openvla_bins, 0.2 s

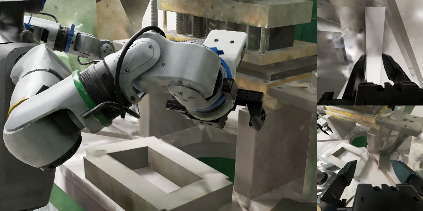R 92 17 625, 34 31 89, 90 16 -40, 82. L -109 28 1162, 19 97 16, -79 24 -56, 35. Camera 421, 0 -95 -32

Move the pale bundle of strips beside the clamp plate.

128 128 128 128 128 128 255 129 129 129 128 128 128 162
